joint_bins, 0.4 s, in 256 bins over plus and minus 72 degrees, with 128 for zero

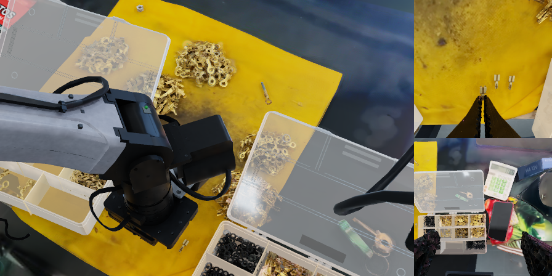R joints -14 78 99 -83 -7 -13, 281 -276 306, 47 1 -88, 1 -100 0, 94. L joints -38 99 61 -52 0 -37, 229 52 33, 0 0 -100, -3 -100 0, 6. Camera 18 -161 739, 45 28 -85, 52 -86 -1

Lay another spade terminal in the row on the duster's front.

128 128 128 128 128 128 255 128 128 128 128 128 128 0
